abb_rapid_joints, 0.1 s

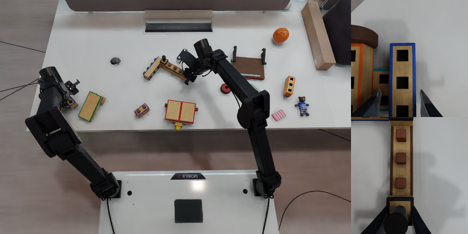R joints 26 142 129 -50 -14 -28, 514 -13 48, 27 42 -86, 84 -55 0, 31. L joints 28 110 77 -26 -8 -14, 399 549 49, 34 37 -86, 71 -71 -3, 50. Camera -42 57 907, 36 -1 -93, -1 -100 1
T_ROB_R: MoveAbsJ [25.6,141.5,129.2,-50.0,-14.5,-28.2], vmax, fine, tool0;
T_ROB_R: g_MoveTo 30.8;
T_ROB_L: MoveAbsJ [28.1,110.0,76.6,-25.9,-8.5,-13.9], vmax, fine, tool0;
T_ROB_L: g_MoveTo 49.7;

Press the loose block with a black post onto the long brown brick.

T_ROB_R: MoveAbsJ [25.8,142.5,127.5,-52.1,-12.7,-28.0], vmax, fine, tool0;
T_ROB_R: g_MoveTo 0.0;
T_ROB_L: MoveAbsJ [27.6,108.0,77.0,-28.3,-7.4,-14.4], vmax, fine, tool0;
T_ROB_L: g_MoveTo 50.7;
